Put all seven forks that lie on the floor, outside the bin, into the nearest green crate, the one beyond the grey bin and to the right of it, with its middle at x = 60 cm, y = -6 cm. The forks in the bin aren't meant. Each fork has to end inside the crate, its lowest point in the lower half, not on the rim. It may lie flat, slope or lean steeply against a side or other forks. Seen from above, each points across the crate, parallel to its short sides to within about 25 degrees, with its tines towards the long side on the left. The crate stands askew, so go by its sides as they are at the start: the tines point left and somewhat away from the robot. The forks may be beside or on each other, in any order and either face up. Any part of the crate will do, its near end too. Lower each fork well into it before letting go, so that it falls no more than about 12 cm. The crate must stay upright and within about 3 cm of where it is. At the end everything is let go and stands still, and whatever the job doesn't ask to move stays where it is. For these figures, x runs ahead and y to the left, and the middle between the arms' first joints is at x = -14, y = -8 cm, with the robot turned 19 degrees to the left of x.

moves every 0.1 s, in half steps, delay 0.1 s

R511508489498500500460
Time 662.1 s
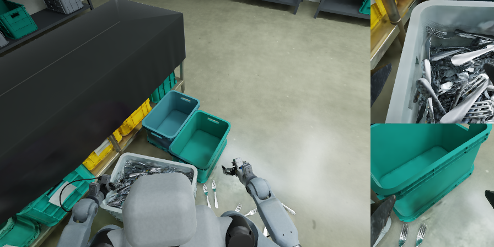C552 R562775390472559575593498537102e610727247 L395778371512561578599501485101e379730221

R520516480498502500460
R535528470496504500460e517450476
R542536460492504499465e521438474
R549542455490504497477
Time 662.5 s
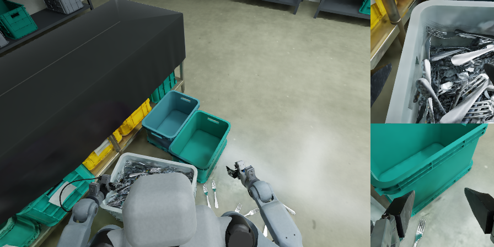C552 R567778386472560575594499535056e611722243 L395778371512561578599501485101e379730221

R547538455492504499488
R549538457492504499500e503458472
R551538457492506497500e507454477
R549538455492504497500
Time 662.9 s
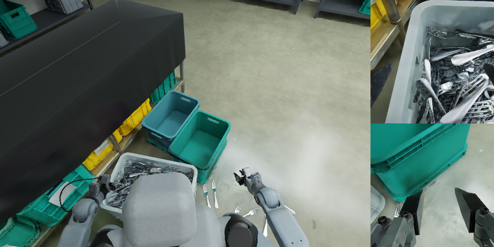C552 R576786377475565572594500533039e611714237 L395778371512561578599501485101e379730221

R547536455492504499500
R551538455492506499500
R549536457492506499500
R549538457492504499500e498474484
